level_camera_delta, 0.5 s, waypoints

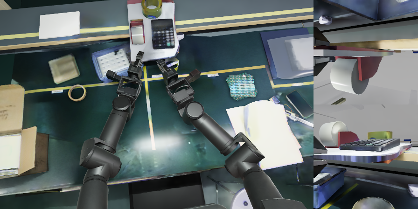R 18 796 458, -48 17 86, 8 99 -15, 11. L -78 802 506, 28 0 96, 0 -100 0, 19. Camera 960, 0 95 30, 100 0 0

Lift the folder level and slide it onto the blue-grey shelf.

R498501528500500500500 L499496500499500500515
